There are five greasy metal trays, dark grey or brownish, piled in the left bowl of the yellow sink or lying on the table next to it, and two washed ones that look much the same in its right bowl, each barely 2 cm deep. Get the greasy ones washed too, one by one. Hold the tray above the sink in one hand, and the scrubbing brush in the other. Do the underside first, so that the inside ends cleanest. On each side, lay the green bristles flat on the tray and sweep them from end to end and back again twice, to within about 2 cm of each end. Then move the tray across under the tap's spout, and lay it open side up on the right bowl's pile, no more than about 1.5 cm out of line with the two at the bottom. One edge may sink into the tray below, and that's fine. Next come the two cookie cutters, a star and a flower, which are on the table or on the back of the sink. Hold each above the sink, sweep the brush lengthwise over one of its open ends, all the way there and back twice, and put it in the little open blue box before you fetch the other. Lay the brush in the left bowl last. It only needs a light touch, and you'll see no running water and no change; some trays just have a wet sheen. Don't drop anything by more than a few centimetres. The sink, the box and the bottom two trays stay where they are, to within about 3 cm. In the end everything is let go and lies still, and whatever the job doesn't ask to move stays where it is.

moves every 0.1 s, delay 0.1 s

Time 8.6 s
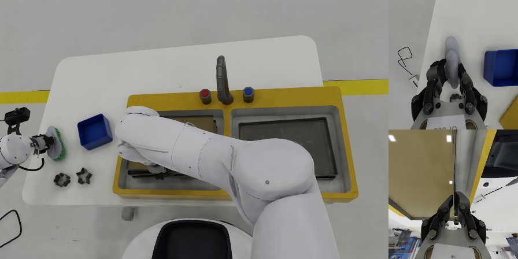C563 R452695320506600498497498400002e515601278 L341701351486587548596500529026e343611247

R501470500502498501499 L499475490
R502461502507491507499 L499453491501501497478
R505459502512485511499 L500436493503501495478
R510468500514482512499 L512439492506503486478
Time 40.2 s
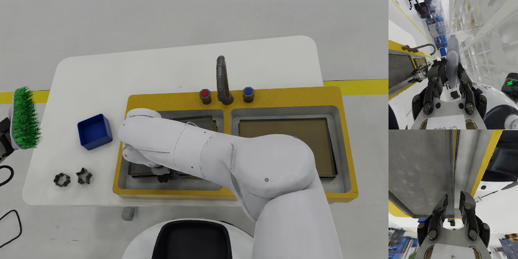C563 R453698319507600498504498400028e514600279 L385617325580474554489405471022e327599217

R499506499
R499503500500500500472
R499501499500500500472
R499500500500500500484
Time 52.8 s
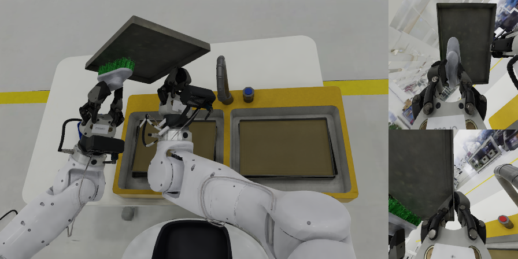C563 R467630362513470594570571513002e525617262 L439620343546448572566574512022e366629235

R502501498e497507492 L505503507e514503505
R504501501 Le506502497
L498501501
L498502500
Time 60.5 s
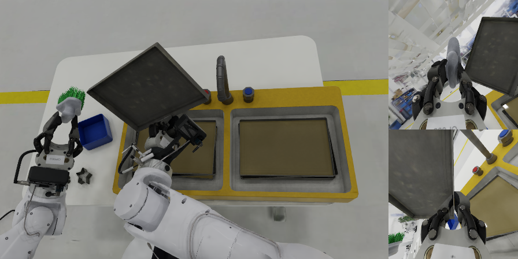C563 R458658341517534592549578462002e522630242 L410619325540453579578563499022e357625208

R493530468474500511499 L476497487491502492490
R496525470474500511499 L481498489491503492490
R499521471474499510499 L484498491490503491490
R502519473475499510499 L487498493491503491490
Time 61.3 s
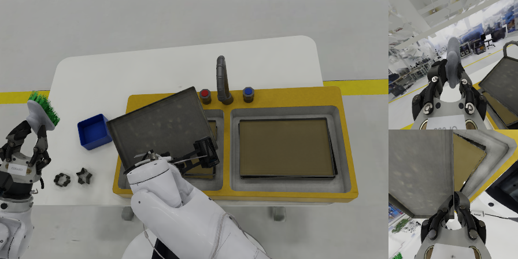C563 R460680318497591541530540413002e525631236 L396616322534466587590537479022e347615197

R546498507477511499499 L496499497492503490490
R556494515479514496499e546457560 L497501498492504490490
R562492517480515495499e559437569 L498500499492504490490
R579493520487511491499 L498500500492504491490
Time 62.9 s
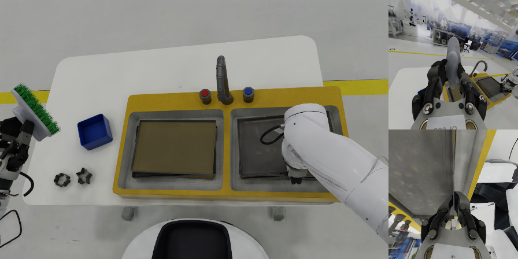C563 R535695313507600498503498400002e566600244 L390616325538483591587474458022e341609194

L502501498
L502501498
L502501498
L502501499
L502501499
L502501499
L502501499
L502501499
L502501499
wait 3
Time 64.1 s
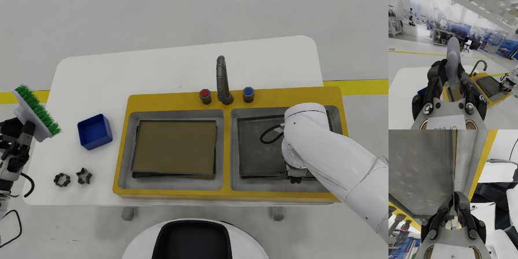C563 R535696314507600498503498400002e566600244 L390616324539483591587474458022e341608194

hold
R500504500
R500508500
R501508499
R500505498e501493506
R501503498499501499527e502492506
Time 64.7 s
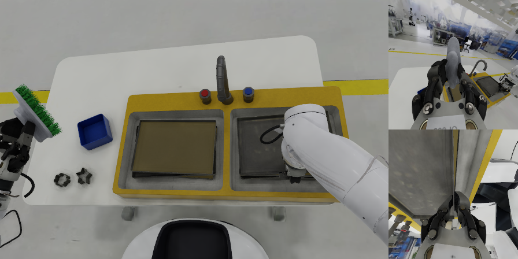C563 R534698314506600499502499400002e565600244 L390616324539483591587474458022e341608194

R504501498499500499527
R504500499500500499520
R503501498500500499505
R502501498
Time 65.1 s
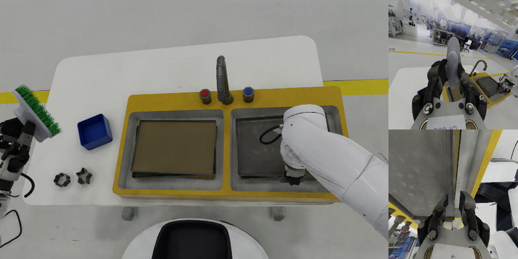C563 R534698314506600499502499400028e566599246 L390616324539483591587474458022e341608194

R501501498
R501501498
R499487497 L499500500498503495490
R497474496 L498500501495505490490
R480464500 L495500502494505490490
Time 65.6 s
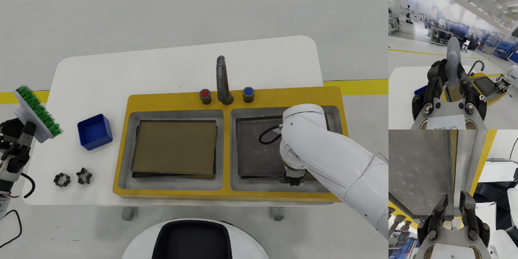C563 R533693313507600498501498400028e566598246 L391616324541484590583466456022e340608195

R465462502500501500500 L495499502494505490490
R446478504e487499522 L495499501494506490490
R438495506501501501500e477506529 L495500501494506490490
R434503503 L494500501493506490490
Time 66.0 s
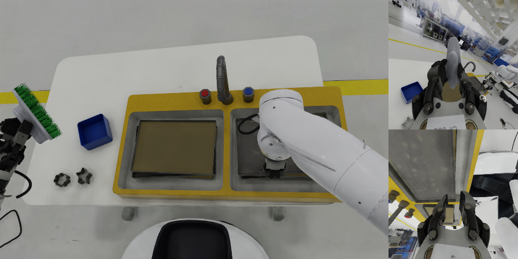C563 R516684315507600498498498400028e562597252 L389616325547485587572450453022e338606196

R435503503500500500500 L495500501493506490490
R435504502500501500500 L495499501494506490490
R434505501 L495500500494507490490
R433505501499500501500e455507527 L494499501494507490490
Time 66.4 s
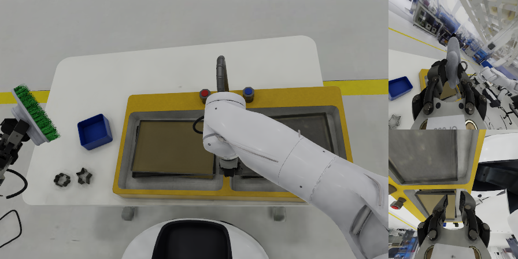C563 R491685318507600499495499400028e548602263 L388616325553487584558434452022e335603198

R433505500e452503527 L494499501494507490490
R436504501 L495498501495507490490
R435505499500500500500 L495499501494508491490
R446505498 L496500501494508491490
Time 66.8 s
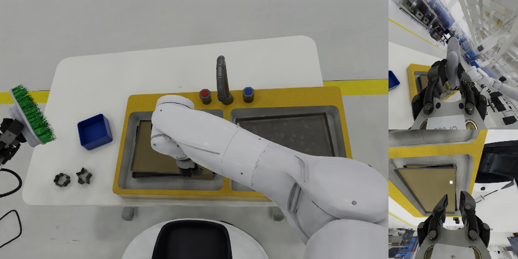C563 R469687319506600498494498400028e532604272 L387616325559486579544423453022e331600201

R458504498e462496511 L496500501494508491490
R480503499e480491510 L496500501494508490490
R494500500 L496500501494509490490
R502501501 L497500501493509491490
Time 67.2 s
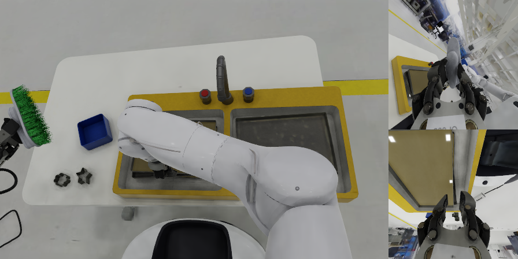C563 R454688319505600498494498400028e520603276 L386616325566484573526413457022e328596206

R502502499 L497500501493509491490
R501501499e500490506 L497499500494509491490e499501510
Re499488507 L497500501494509491490e502507508
R503500502 L496498502493508491490
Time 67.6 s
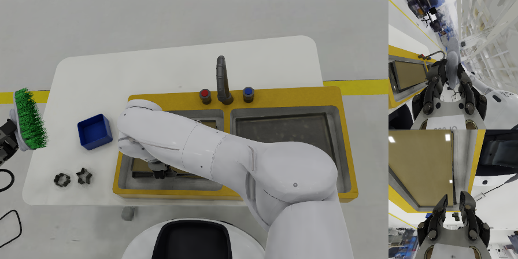C563 R454688319506600498494498400028e520601277 L386617324575481564506406466022e326594212

L497498503493508491490
R501501499 L498499502493509491490e504511509
R501501499e499492505 L498500502493509491490e507515508
R501501499e499492504 L496497503497504494490
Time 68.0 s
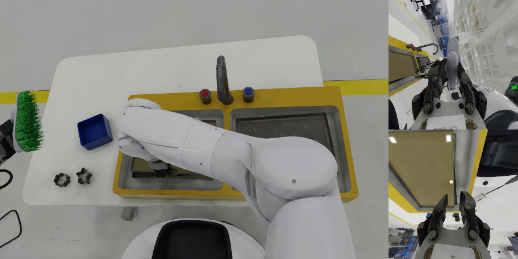C563 R454688319505600497494498400028e520600278 L386618324580478556489403478022e326596215

R502501501 L497497504
R501501499 L499499502
R501501498
R501501499
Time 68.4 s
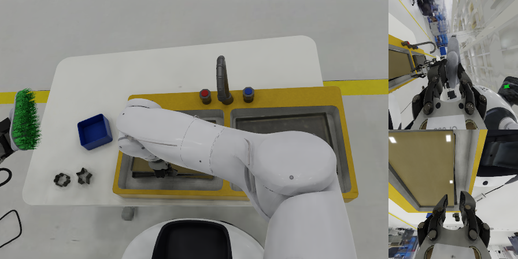C563 R455688320506600498494498400028e520598279 L386617325580477555488403478022e327598216

L498500501
R501501499
R501501499
R501501499
R501501499
hold
R499506500
R496511500
R493519500500501500500
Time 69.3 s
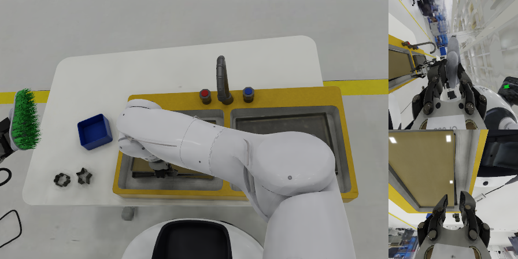C563 R455689320506600498494498400028e519599279 L385617325580477555488403478022e327598216

R491523500500502500500
R493526498
R494526498
R497520498
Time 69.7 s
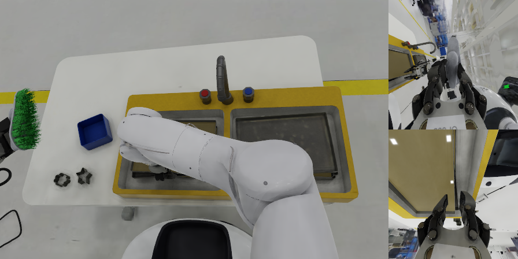C563 R452700320506600498492499400028e513602277 L385617325580477555488403478022e327598216

R499514499
R499508499
R500506499
R499503499500500500472
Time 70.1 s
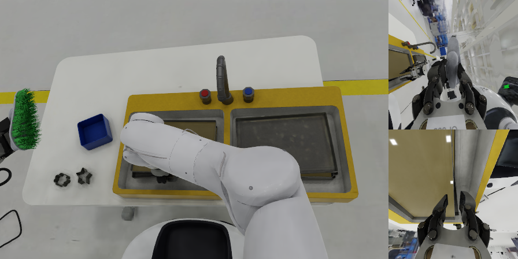C563 R452703320506600498492498400028e510604276 L385617325580477555488403478022e327598216

R500501500500500500472
R499500500500500500484
hold
hold
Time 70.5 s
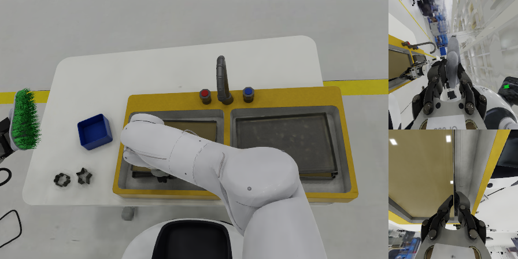C563 R452704320506600498492498400002e510604276 L385617325580477555488403478022e327598216

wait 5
R500485500
R500471500
R500451503503496503499
R502439503506492506499
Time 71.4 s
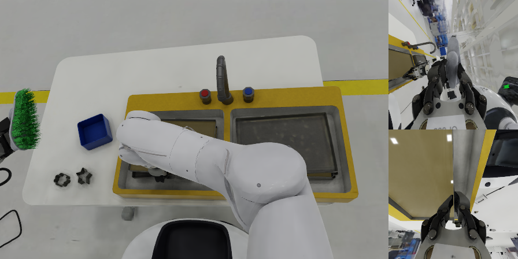C563 R451694319506600498495499400002e516601277 L385617325580477555488403478022e327598216

R505450503511486510499
R508466503515482512499 Le505507497
R512477498514481511499 Le505508497
R511479497514481512499
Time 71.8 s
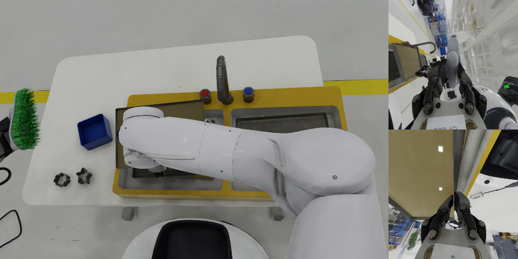C563 R451678320489598516517518403002e533594277 L385617325580477555487403478022e328599215

R510479500514481512499
R510480500514481511499 L501502499
R508479502514481511499e537493480 L501502499
R506480501514481511499e534494479
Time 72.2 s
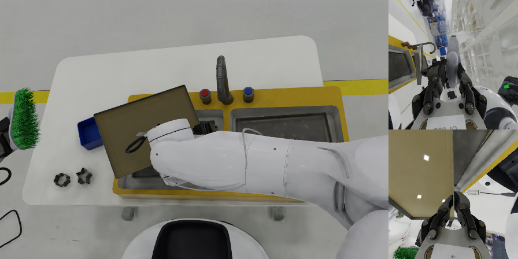C563 R452668320467589530539542418002e549590271 L385617325580477555488403478022e328600215

R505480503514482512499
R504480504513481511499
R503480507514481511499 Le504505498
R501479509515482511499 Le504506498
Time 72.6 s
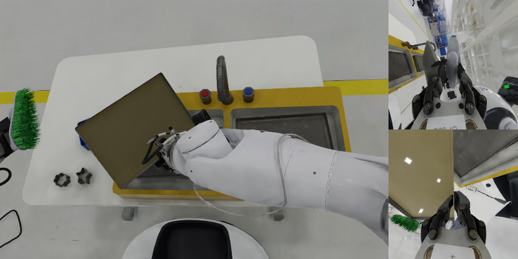C563 R450660320446577534550562439002e558587265 L385617325580477555488403478022e329600215

R501481510514482510499
R500480511514481510499
R498480514514481511499 L513501506
R497480515514481510499 L526502511
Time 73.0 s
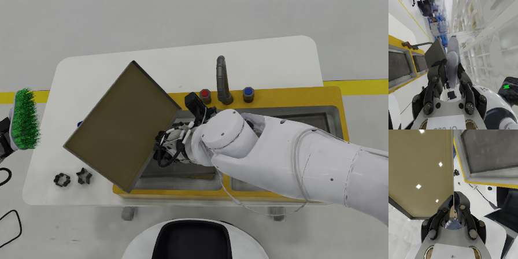C563 R448651321426560530552580469002e560584263 L386618325580478556488403478022e330602215

R494481515515481510499 L544502518
R491479515515480510499e486507510 L555502522
R490480516514480510499e481509513 L561501524
R489478518514481511499 L561500525
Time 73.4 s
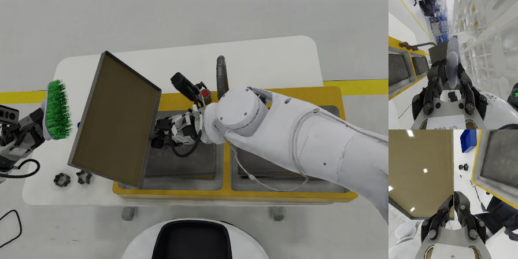C563 R446641325410541514542590505002e556585267 L407621333580479556489403479022e337611221

R490483515512485508499 L549499520
R492487512510488506499 L538499516
R495491507505494504499 L519500510
R497495505 L507499504
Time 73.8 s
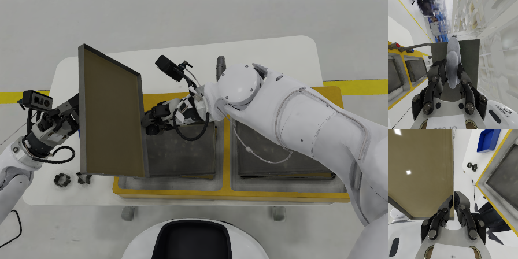C563 R443637328406533503533592523002e549587272 L421621338580477555488403478022e345618227

R499497501
R499497501
R499497501
R499497501
R499497500
R499497501
R499497500
R499497500
R499497500
R499498500
R499498500
R500498500
R500498500
R500498500
R499498500
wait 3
L507499500
L513498501
L515496500
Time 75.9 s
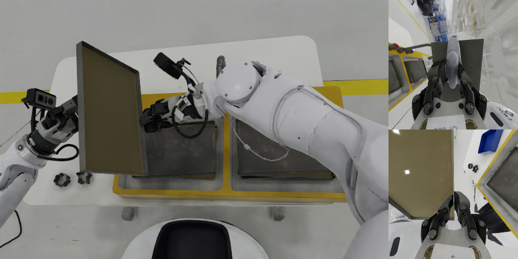C563 R443636328405532503532592524002e548587272 L424621339580478556488403478022e346619228

L513495500
L511496498
L508497497
L508501484
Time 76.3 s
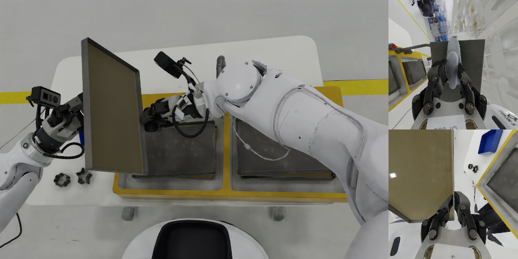C563 R443636329405532503532592524003e548587272 L426620340579478557488403478022e347620227

L509504471
L511508453
L512510444
L512511442
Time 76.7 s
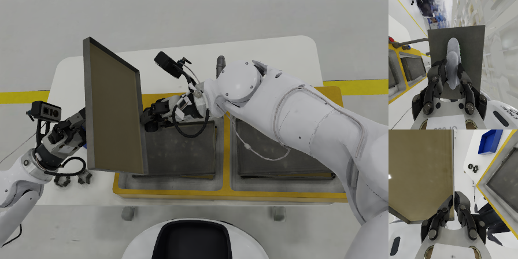C563 R443636328405532503532592524003e548587272 L428623325579477556488403477022e345618219

L511511445
L507507464
L504503482
L500497507
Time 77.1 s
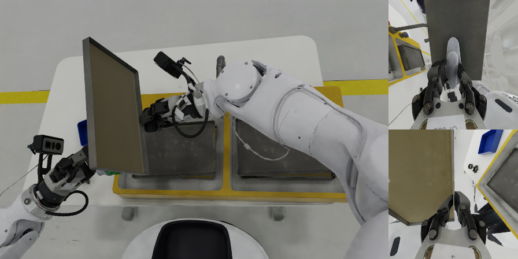C563 R443636328405532503532592524003e548587272 L430626312580477556488403478022e343616210

L498493523
L495489542
L494487552
L494485553
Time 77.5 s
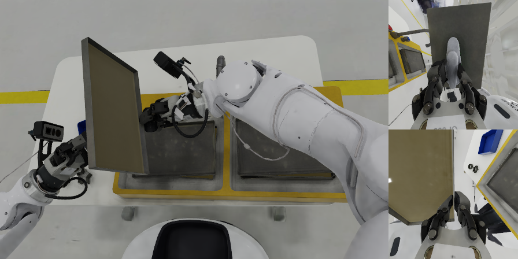C563 R443636329405532503532592524003e548587272 L429624326580478556488403479022e345618218

L495485550
L498490531
L500492515
L505500490
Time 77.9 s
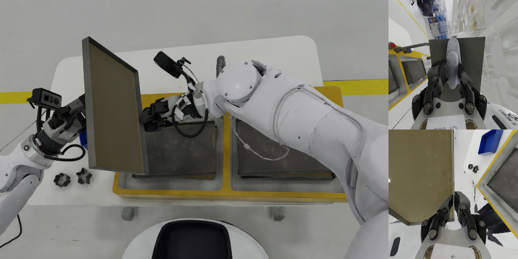C563 R443636329405532503532592524003e548587272 L427620339580477556488403478022e347620227

L507504474
L510508453
L511510443
L511512442
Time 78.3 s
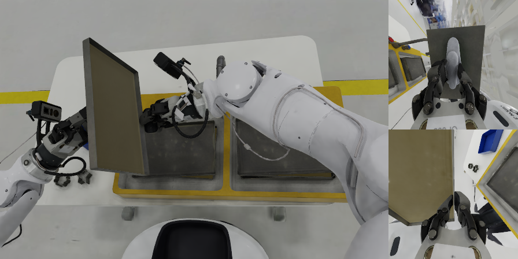C563 R443636328405532503532592524003e548587272 L429622325579477556488403477022e345618219

L510511446
L507507465
L504504482
L499497507
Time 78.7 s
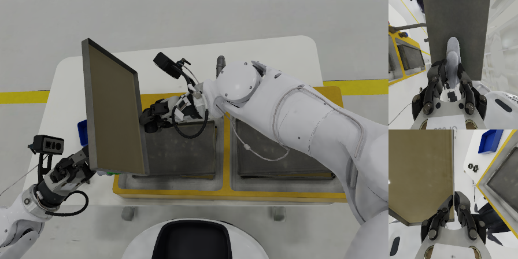C563 R443636328405532503532592524003e548587272 L431626311580477556488403478022e343616209

L497494523
L494489543
L494487553
L494485554
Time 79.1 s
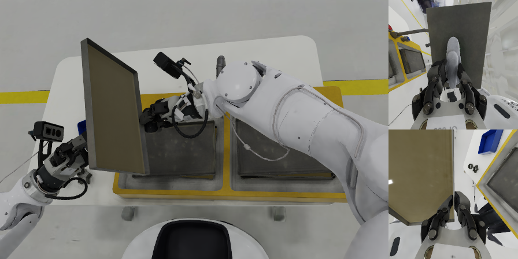C563 R443636328405532503532592524003e548587272 L429624323580478556488403479022e344618216

L494485550
L497490531
L500493514
L503498502
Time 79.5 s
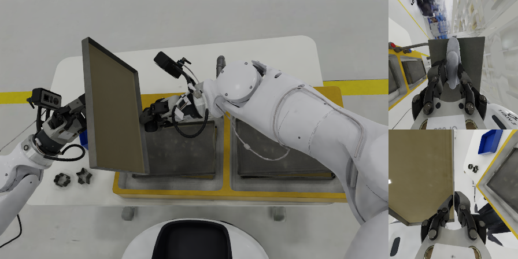C563 R443636329405532503532592524003e548587272 L427620339580477556488403478022e348620228

L503499500
L503499499
L503499498
L503499498
L503499498
L503499498
L503499498
R500500500 L489502497
R500500501 L474504496501501501490
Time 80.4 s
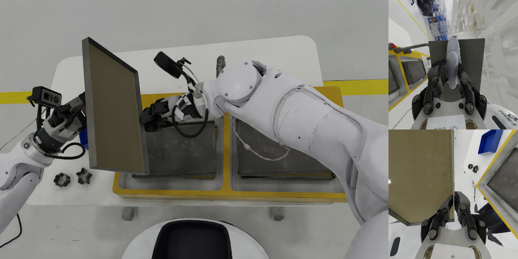C563 R443636328405532503532592524003e548587273 L426620339580477555487403478022e346619230

R501501522506507495498 L461490512504504510490
R502502543511515491499 L456473528508507518490
R503497552514517490499 L455458538515506522490
R503497550515517490499 L459459538517504523490
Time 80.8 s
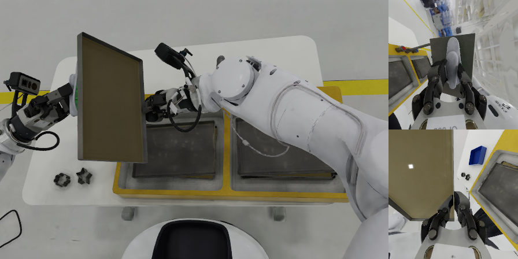C563 R443637339410539518543586527002e548585273 L414615344588486546500404471022e341613235

R502496547516516491499 L466465531518502522490
R501495542516515492499 L470467525519500522490
R502495538515514494499e495505502 L477474516519498521490
R502495534515513495499e494508501 L480475511520497520490
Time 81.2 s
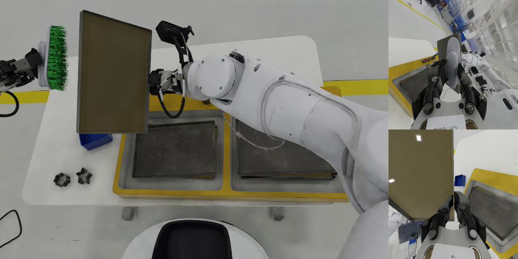C563 R445637358424544547561572533002e546583275 L403602355591503542527419447022e337604247

R502496529514512497499 L487480504520495519490
R502496525514511498499 L490482500521494519490
R504497521514511499499 L497489492520493518490
R505499518513511499499 L500493490520492517490
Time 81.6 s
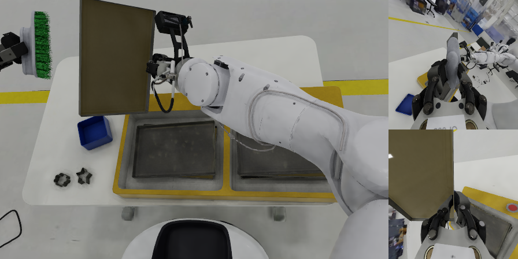C563 R446635369436536568571561535002e544586276 L399594356585513551550449430022e332599244

R505500514512511500499 L506498486520492517490
R505498512512511501499 L509501485520492517490
R507499508511511503499 L514505483520491516490
R507499505511510504499 L516508483519491516490
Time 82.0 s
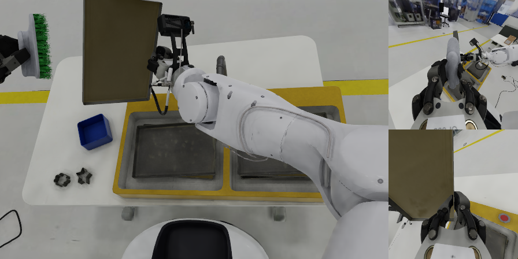C563 R449634375448522582577555534002e542590275 L402592352574514566567486427022e328597235

R509500503511510504499 L521512482519491515490
R510500502511511504499 L522512484521491514490
R512500499510512505499 L526516484521492513490
R511500497509511507499 L528519485520492513490
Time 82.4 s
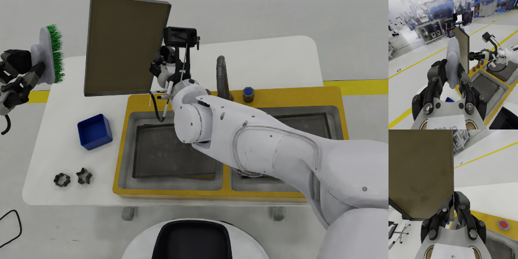C563 R452633376460505591578554531002e539597273 L409596346561506579576524440022e329601227

R511500494509511508499 L529521487520492512490
R513500492509512508499e490525487 L529522490521493511490
R513501490509513508499e489525486 L529525494522493510490
R514502488508514509499 L528526497522493510490
